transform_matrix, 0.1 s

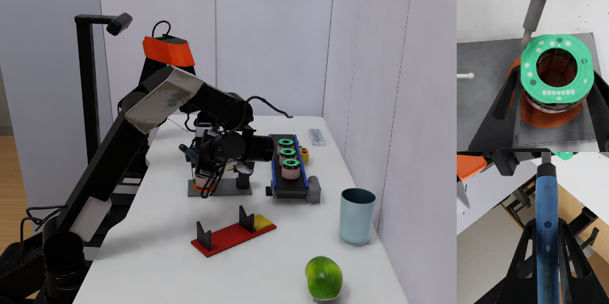R 246 -74 111, -43 75 -51, -17 -62 -77, 15. L 252 -15 28, 0 -82 -58, -100 -1 1, 43. Camera 354 -1099 573, -3 92 -40, 100 4 0
right matrix: 0.888 -0.169 -0.428 0.246 0.242 -0.620 0.746 -0.074 -0.392 -0.766 -0.510 0.111; gripper: 0.015
left matrix: 0.010 -1.000 0.000 0.252 -0.578 -0.006 -0.816 -0.015 0.816 0.008 -0.578 0.028; gripper: 0.043

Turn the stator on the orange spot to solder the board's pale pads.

right matrix: 0.885 -0.173 -0.432 0.245 0.241 -0.623 0.744 -0.073 -0.398 -0.763 -0.510 0.107; gripper: 0.000
left matrix: 0.010 -1.000 0.006 0.254 -0.579 -0.011 -0.815 -0.015 0.815 0.005 -0.579 0.029; gripper: 0.032
